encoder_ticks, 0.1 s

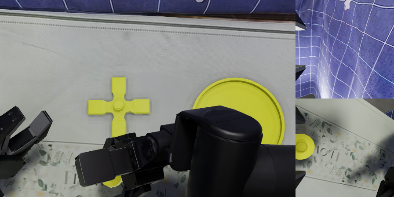R joints -39 -26 81 -126 -3 67 42, 210 88 79, -14 48 -86, 96 27 0, 78. L joints 26 23 16 -94 104 65 -45, 293 215 192, 62 -68 39, -10 43 90, 58. Camera 155 26 840, 25 0 -97, -1 -100 0
1601,1750,2965,609,2010,2812,2528,78,2345,2314,2230,977,3231,2786,1533,58

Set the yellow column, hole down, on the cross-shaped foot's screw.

1606,1757,2971,624,2013,2802,2523,77,2345,2314,2230,977,3231,2786,1533,59
